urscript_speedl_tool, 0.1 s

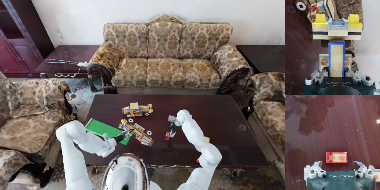R 217 1198 686, -25 97 7, 22 -1 98, 80. L -110 1093 656, 71 26 65, 31 -95 5, 31. Camera 1262, -2 71 70, 100 3 0

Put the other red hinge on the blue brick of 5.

speedl(in_tool([-0.002, -0.008, 0.006, 0.00, 0.00, 0.00]), a=5) # right
rq_move(48) # right
speedl(in_tool([0.004, -0.002, -0.003, -0.07, 0.07, 0.42]), a=5) # left
rq_move(255) # left
